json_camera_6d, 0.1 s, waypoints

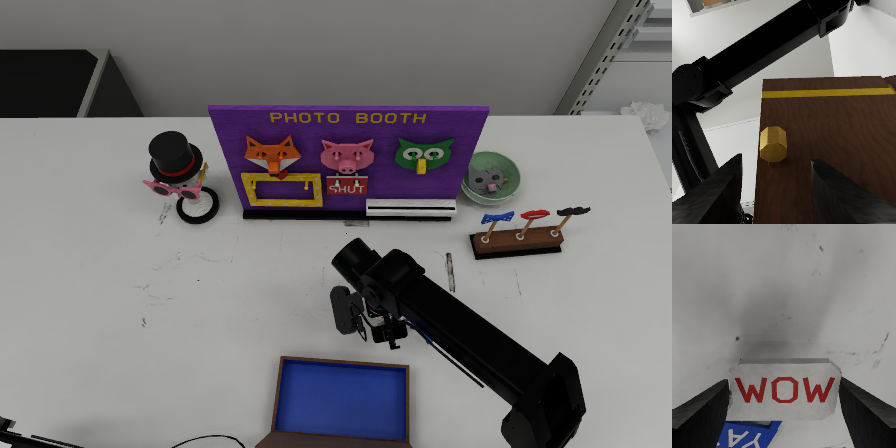R 89 147 886, 9 23 97, -20 -95 24, 67. L -36 356 667, 98 -21 3, 3 26 96, 38. Camera 908, -1 -49 -87
{"right": {"position": [0.089, 0.147, 0.886], "rotation": [-0.976, 0.213, 0.044, -0.196, -0.950, 0.242], "gripper": 0.067}, "left": {"position": [-0.036, 0.356, 0.667], "rotation": [0.211, 0.941, -0.263, 0.032, 0.262, 0.965], "gripper": 0.038}}

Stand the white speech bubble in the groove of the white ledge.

{"right": {"position": [0.095, 0.091, 0.886], "rotation": [-0.975, -0.221, -0.034, 0.222, -0.974, -0.034], "gripper": 0.026}, "left": {"position": [-0.036, 0.356, 0.667], "rotation": [0.224, 0.938, -0.265, 0.033, 0.265, 0.964], "gripper": 0.038}}
